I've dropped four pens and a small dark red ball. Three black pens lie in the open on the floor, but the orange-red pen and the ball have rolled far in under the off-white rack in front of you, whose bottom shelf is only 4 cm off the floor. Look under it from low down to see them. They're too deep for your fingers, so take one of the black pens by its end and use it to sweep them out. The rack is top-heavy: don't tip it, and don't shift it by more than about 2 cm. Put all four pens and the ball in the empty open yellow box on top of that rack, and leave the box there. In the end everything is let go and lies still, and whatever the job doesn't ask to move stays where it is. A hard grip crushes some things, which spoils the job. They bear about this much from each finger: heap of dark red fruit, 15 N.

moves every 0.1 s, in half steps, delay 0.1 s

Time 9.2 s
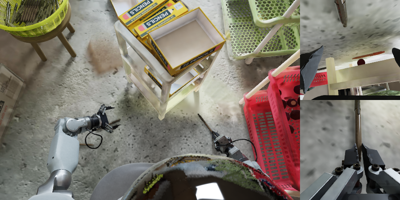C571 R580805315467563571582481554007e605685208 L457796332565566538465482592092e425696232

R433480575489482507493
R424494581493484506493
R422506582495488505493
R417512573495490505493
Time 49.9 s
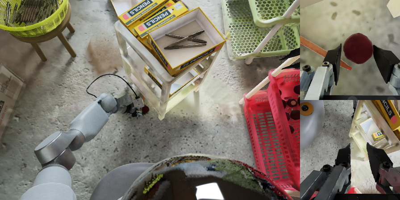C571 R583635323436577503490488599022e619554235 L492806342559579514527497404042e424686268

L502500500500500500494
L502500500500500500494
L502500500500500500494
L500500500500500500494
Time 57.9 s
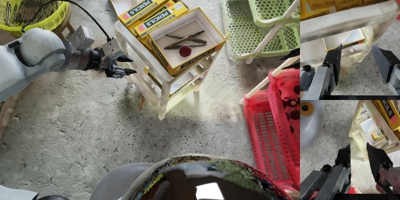C571 R583635323436577503490488599022e619554235 L483676340567571522535496406042e373596262

L473624482498484500494
L481624484498482499494
L484626486496480501494e503544520
L490626486494478501494e510548531
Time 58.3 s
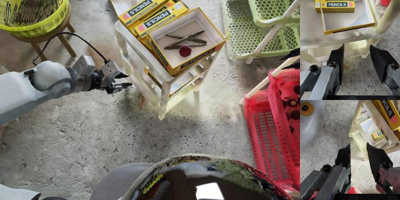C571 R583635323436577503490488599022e619554235 L478701338563571530547495412034e372603264

L494624493496474501494
L497626495497472503500
L500628494497472503500
L503628495495470503500e539576556
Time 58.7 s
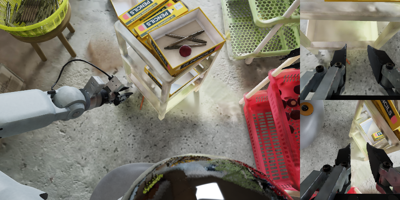C571 R583635323436577503490488599022e619554235 L478726338556572541563495423028e377613274

L504628499495468503500e543592549
L509624504497466503500
L512624505497464505500
L515622511497464505500
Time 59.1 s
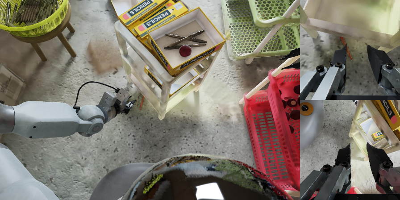C571 R583635323436577503490488599022e619554235 L480755339541575553583495444028e390633285

L516620513497466505500e568616514
L511606518499468504500e561608497
L509598518499470502500
L508580523499476504500
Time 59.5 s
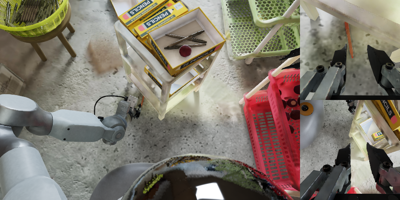C571 R583635323436577503490488599022e619554235 L484775341528576558592496462028e402651289

L504568522499478504500
L499550521500484502500
L497540513500488502500e525538485
L494522510500492502500e511524487
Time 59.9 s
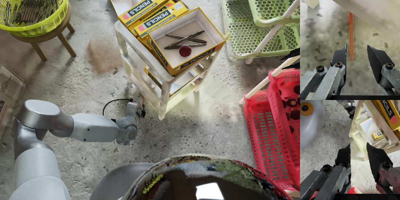C571 R583635323436577503490488599022e619554235 L486788345518577561597497475028e413662289

L496508501
L496500501
hold
hold
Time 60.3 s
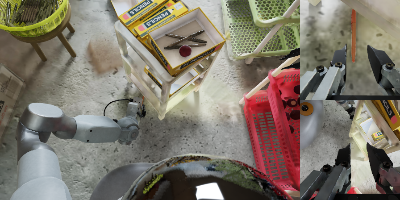C571 R583635323436577503490488599022e619554235 L486789346517577561597497477028e414665288

L499520504
L500538508
L501548510
L498548515
L498546517
